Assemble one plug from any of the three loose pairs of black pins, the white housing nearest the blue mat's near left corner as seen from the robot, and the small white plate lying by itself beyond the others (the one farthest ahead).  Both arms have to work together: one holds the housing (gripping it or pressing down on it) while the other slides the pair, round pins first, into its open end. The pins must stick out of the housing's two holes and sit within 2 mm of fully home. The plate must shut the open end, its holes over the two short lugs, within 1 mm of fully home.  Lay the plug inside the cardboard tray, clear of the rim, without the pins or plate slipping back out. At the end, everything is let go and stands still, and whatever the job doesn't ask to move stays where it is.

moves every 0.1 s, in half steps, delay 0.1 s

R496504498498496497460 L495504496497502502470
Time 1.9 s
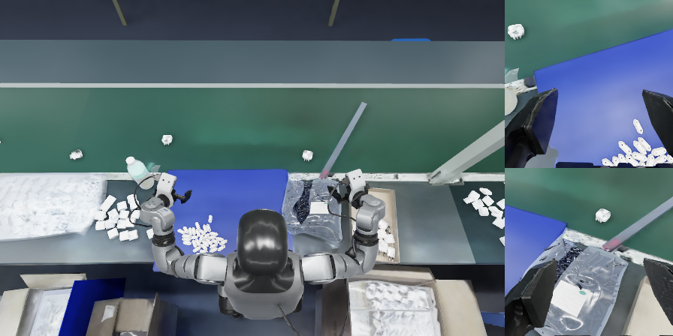C562 R577734361467561572592504538074e584726291 L438740360530564571594494466074e436733292

R493508497496492493460 L491508494494504506470
R484516493491482485468 L481518484488510512481
R478522490489474479487 L475524478483516518500
R471530487484468474500 L467528473479520520500
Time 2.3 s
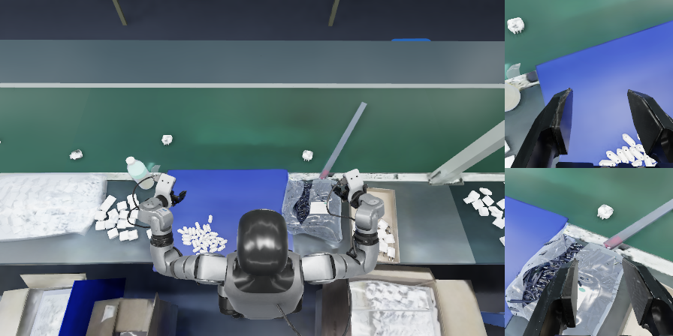C562 R575737360466568566588498548037e586724291 L434743357528572564592499461051e434730290

R467532485484466474500 L467528473478522521500
R467532485485464472500 L466530472478522521500e477456474
R468530487485464472500 L466530472478522521500e478454476
R471530487485464472500 L467530473479522520500
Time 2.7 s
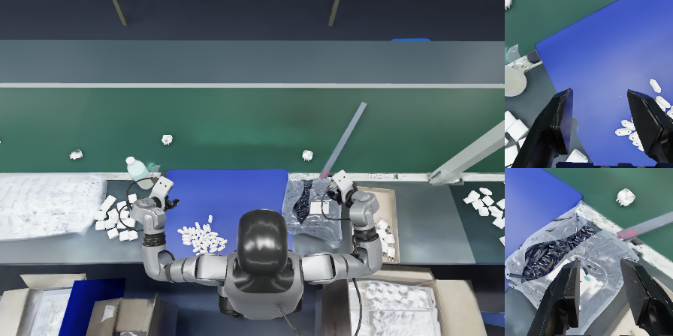C562 R569743357466579551575490565036e587720291 L428750351525584548586504449051e430725287

R471530487485464472500 L468530475480520517500
R470532486485464472500 L463528471479520520500
R472530485485464472500 L461528470478520521500
R472532485485466472500 L458528470477520524500e491462496
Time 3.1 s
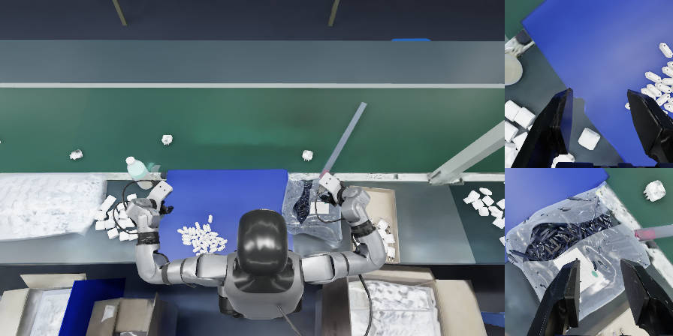C562 R564748355469587538559486579036e588716294 L424755347522591536579505439051e428719285

R474532485484466470500 L458530470478520525500e492460498
R474534485484466470500 L461530470479520523500
R476534484484466470500 L465530474479520520500
R475534482482466471500 L460528473478520521500
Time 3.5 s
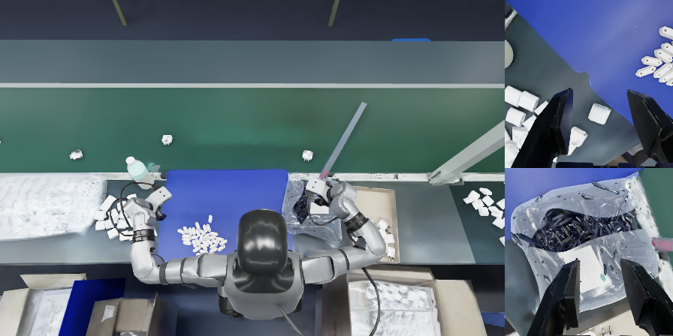C562 R559753352478595524539486591036e587712300 L418761341512597521570506429051e427715285

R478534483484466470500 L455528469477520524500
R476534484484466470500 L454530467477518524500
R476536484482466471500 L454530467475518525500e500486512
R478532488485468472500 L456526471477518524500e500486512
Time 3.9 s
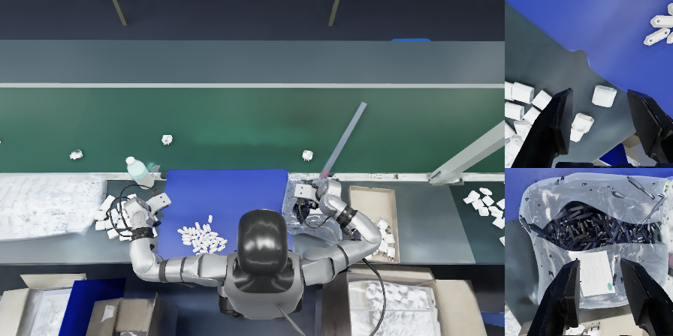C562 R554758349491599511516490598036e584711307 L412767336502600506560504420051e427713287

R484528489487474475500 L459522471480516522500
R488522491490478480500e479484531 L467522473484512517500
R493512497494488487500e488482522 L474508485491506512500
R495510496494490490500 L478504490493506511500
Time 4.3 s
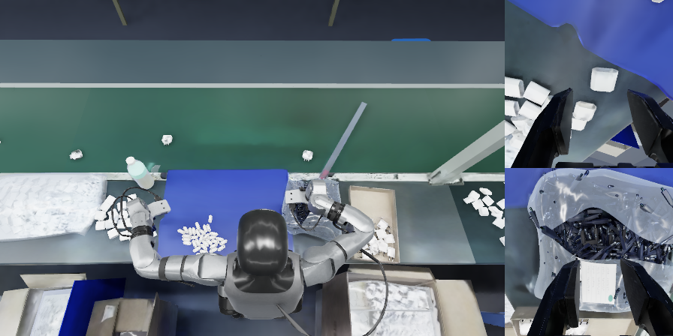C562 R551763347503600503500497600036e580710313 L407771332492600496552501415051e427713288

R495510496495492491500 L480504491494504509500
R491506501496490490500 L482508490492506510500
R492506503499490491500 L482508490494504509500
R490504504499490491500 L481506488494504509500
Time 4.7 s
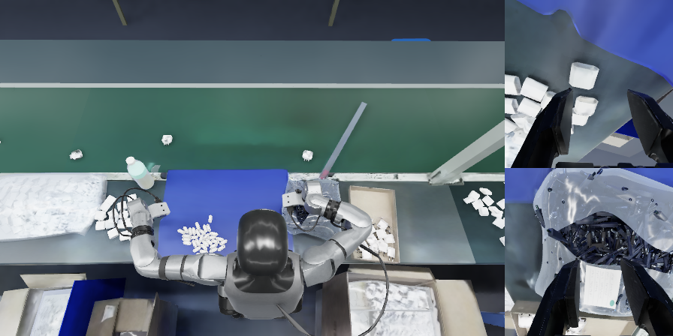C562 R550765346507600500495500600036e578708315 L405773330488599493549500413051e428713289

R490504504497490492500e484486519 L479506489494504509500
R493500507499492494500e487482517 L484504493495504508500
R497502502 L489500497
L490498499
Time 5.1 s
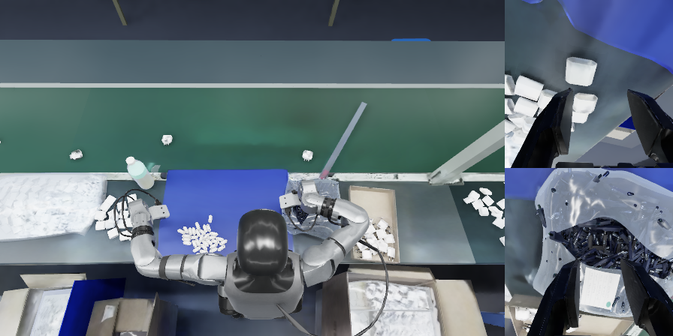C562 R549766345511599497491504600036e577707317 L403774329484598490546498411051e428714289

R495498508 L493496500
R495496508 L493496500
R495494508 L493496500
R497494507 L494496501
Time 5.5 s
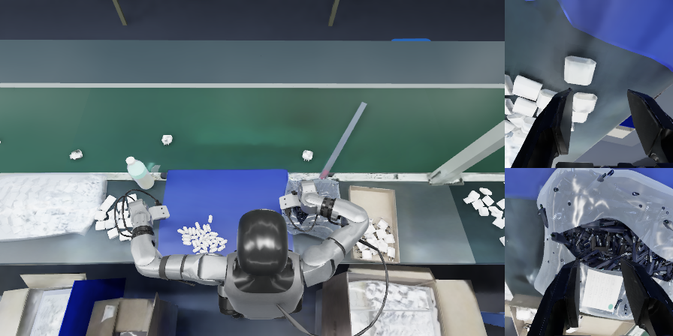C562 R549766345511599498491503599036e576707317 L403774329484598490546498411051e428714289

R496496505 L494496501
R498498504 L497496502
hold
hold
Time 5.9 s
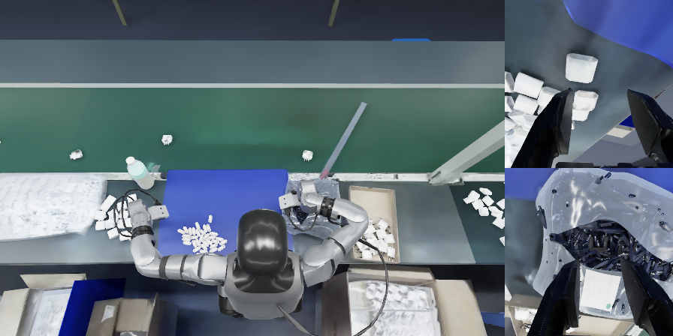C562 R549765346511599498490503599036e575707318 L403774329484598490547499412051e428714290

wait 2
R501518502503500486500 L491514508499512506500
R501536502504500476500 L482526513496522509500
R506534501502500477500 L485528509494520509500
R514532500502502480500 L486530500491518508500
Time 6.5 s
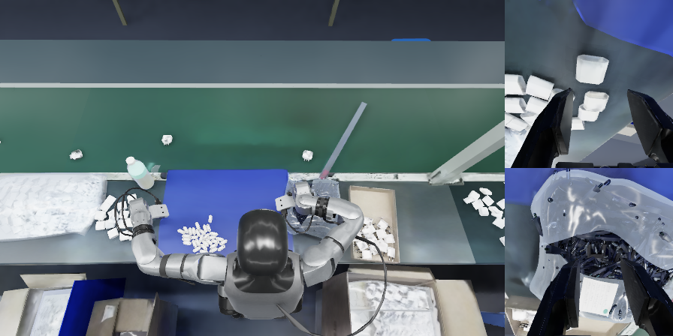C562 R547769346519598500488503599036e572709320 L401776332479597492539501408051e428716292

R513528502504502483500 L487530501493516507500
R506530501502500485500 L488530503494516506500
R507522500502502487500 L492524498496512505500
R509518499500502493500 L497522495497506502500
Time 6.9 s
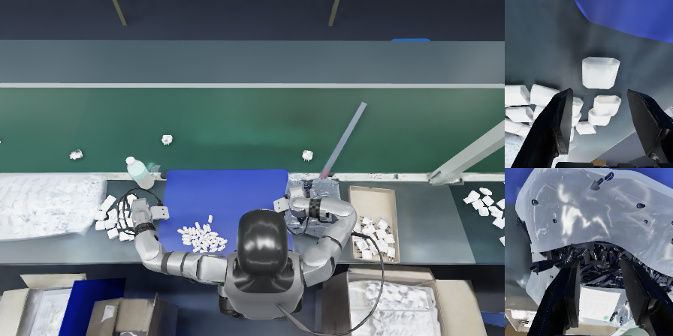C562 R548774347526596501490502599036e569712322 L398779333474596492531500405051e430718294

R508518497 L501522497
R505520497 L502524496
R502520496 L502522499
R502518499 L503522498
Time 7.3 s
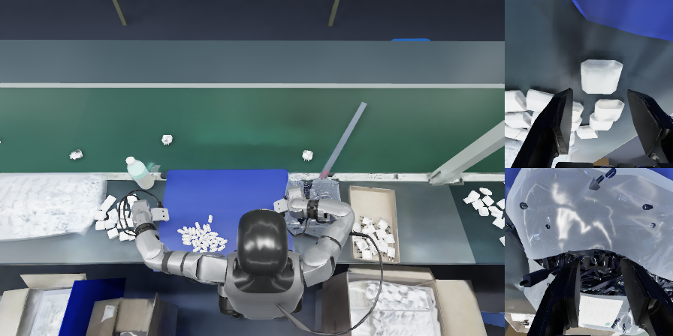C562 R549776347527596501491501600036e568713322 L398783333474596492530500405051e430720295

R503514498 L503520498
R502510496 L502514496
R502506496 L503508498
R502506496499500498495 L503506498497502499495
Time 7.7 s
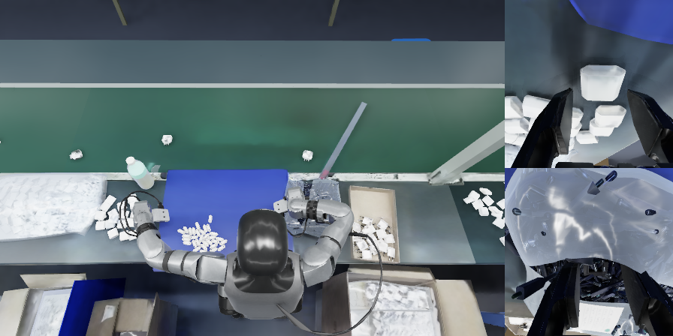C562 R549777347527596502490501600036e568714322 L398784333474596492530500405051e431721296

R502506496499498498495 L504506500497502499495
R502506496499498498490 L504506500497502499490
R502504496499498498490 L503506498499502498490
R501504494497500499490 L503504498500500500490
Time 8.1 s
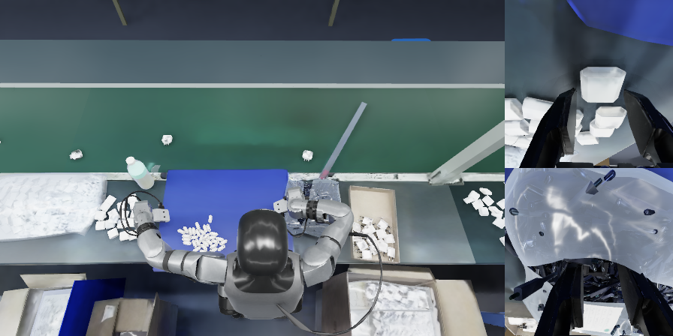C562 R549777347528596502490500600025e568714322 L398784332474596491529499404038e431721296

R501504494497500499490 L502502499500500500490
R501504494497500499490 L501500502500500500490
R501502494497500499490 L500500500500500500490
R501502497498500501495 L502500499500500500495
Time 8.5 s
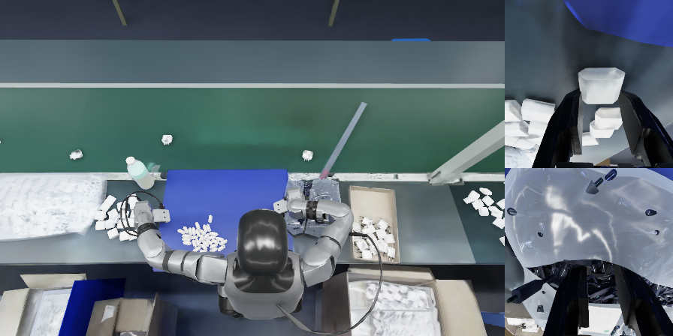C562 R549778347528596503490500599023e568714322 L398785332474596491529499404033e431721296

R501500497498500501495 L502500499500500500495
R501500497500502500495 L500500500500500500495
R501500497500502500505 L500500500500500500505
hold
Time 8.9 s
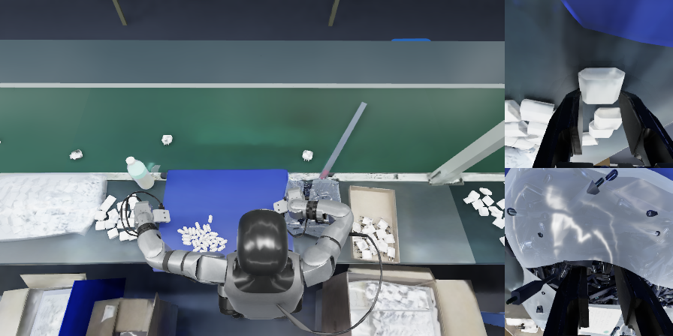C562 R549778347528596503490500599023e568714322 L398785332474596491529499404033e431721296

hold
hold
R494486499498500501490 L504486502501500494490
R490474499 L508470502502500492490
R480446498498500513490 L525450503503502479490
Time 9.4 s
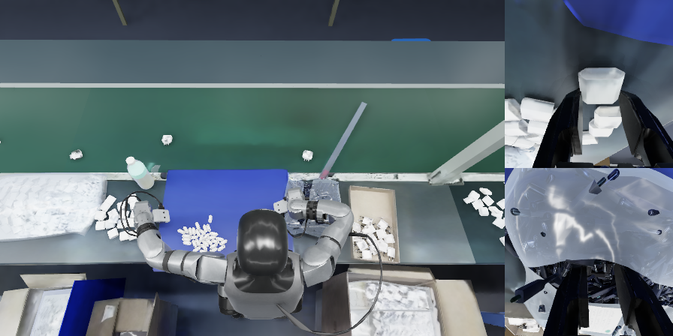C562 R548776345527596499490503599023e569712322 L399782332476597491530498404033e430719295

R474426507504500521490 L542436507507504470490
R464422510504500533490 L568452515509506461490
R454430510502498541490 L585470520511506458490
R464452510503498531490 L567488517509504469490
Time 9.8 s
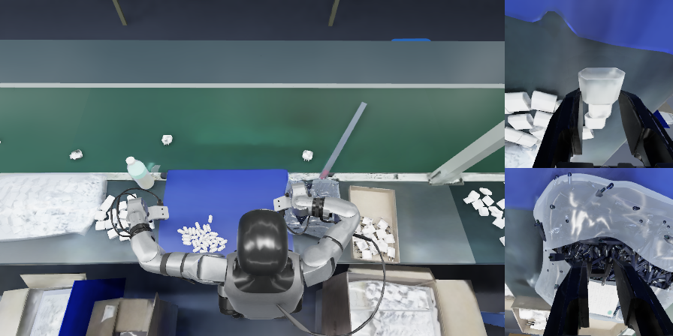C562 R544765345510599498492503600023e572708320 L409775333496600494527496404033e428716292

R463466509502498529490e514484492 L564492517508502471490
R457474510502498534490e511492491 L571496515509502469490
R466478509503500528490 L562498513506502472490
R462478514506500532490 L571500515507502470490
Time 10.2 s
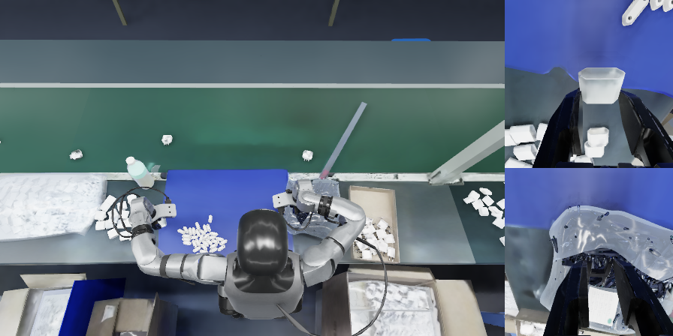C562 R538762344494600495491505599023e575708318 L419774334511599497525495403033e428716291

R459478514505502535490 L578500515508502467490e500498496
R466478514505502530490 L567500513508502471490e498494497
R464474518505502530490 L570498511507502470490
R461476517504502533490 L577500511507502465490
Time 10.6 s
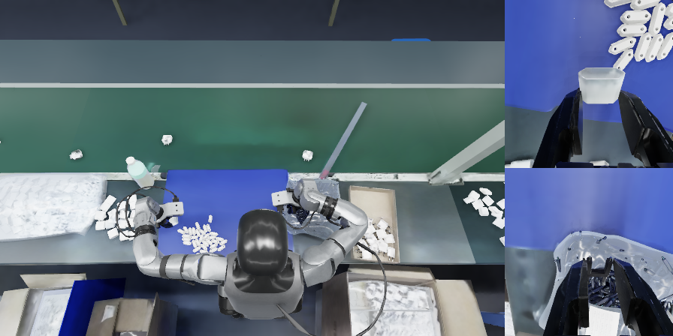C562 R533761344479598494491504599023e577710316 L429774336525597500523494403033e428716290

R466480514505502530490 L568496512505502471490
R465476515506500532490 L572492514507502470490
R460474515507500534490 L577488514509502469490
R465476515505502530490 L573490511507502470490
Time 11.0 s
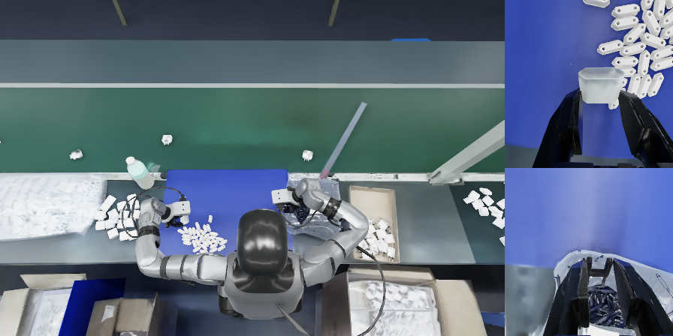C562 R527759344460591492491504599023e578713314 L443774337543590502519493402033e429718290

R462476514506502532490 L575486515507502470490
R462474514504502533490 L580484516508502467490
R465476512505502530490 L573484516507502470490
R463474513504502533490 L575484515509502469490
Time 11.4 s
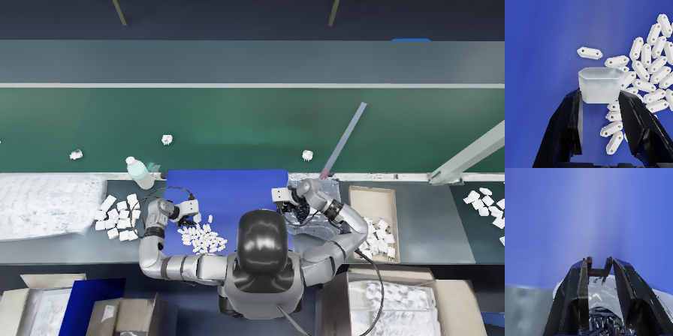C562 R521757344445583491491504600023e578717312 L455772339558582504517493402032e430722290

R461474513503502536490 L579484514508502467490
R463476513503502531490 L574484513507502470490
R462472514506502532490 L574482513507502470490
R458472512504502533490 L580484512508504467490
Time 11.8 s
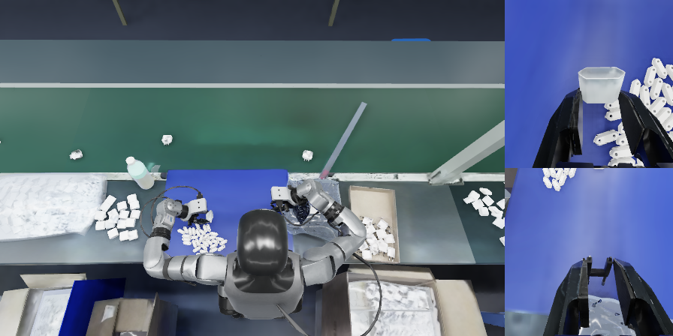C562 R516755344433574491491504599023e578720311 L465770340569572506515494401032e431726290

R460474511503502531490 L575486510507504470490
R460472511503502531490 L575484510507504470490
R457472510502502534490 L580482512508504467490
R460474508503502531490 L575482510507504470490
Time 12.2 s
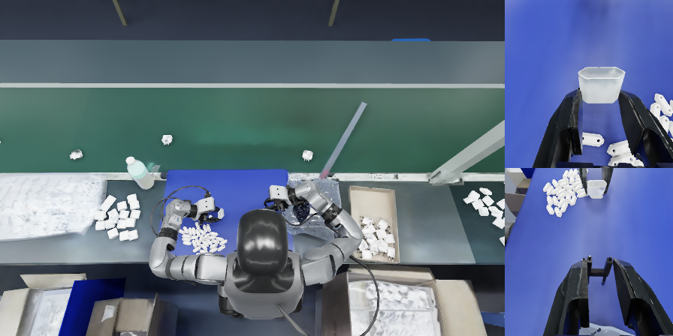C562 R509752344421560490490504599023e576725310 L478769342580559507513494401032e434731291

R461472510503504531490 L574482509507504470490
R461472510503504531490 L571482508507504470490
R461472510503502531490 L574482509507504470490
R476478510504502521490 L546486507505502481490
